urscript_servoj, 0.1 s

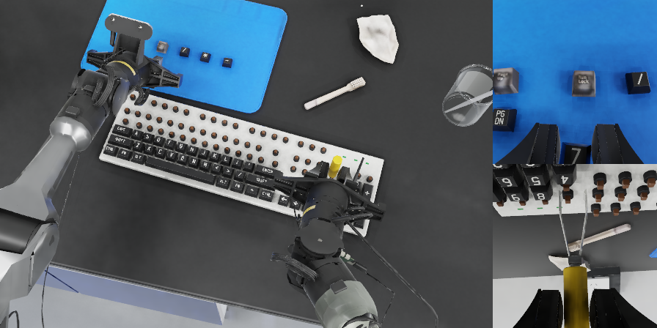R joints 35 111 -74 -67 34 -87, 461 -98 118, 79 -7 -61, 9 100 0, 13. L joints -5 139 -113 2 25 -1, 630 253 47, 70 -3 -71, -8 -100 -4, 16. Camera 114 -38 990, 36 8 -93, 21 -98 0
servoj([0.6187, 1.9384, -1.2932, -1.1635, 0.5855, -1.5186]) # right
rq_move(220) # right
servoj([-0.0872, 2.4300, -1.9704, 0.0405, 0.4300, -0.0202]) # left
rq_move(214) # left

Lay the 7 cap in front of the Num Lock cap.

rq_move(255) # right
servoj([-0.0904, 2.4642, -2.0427, 0.0133, 0.3281, -0.0308]) # left
rq_move(255) # left
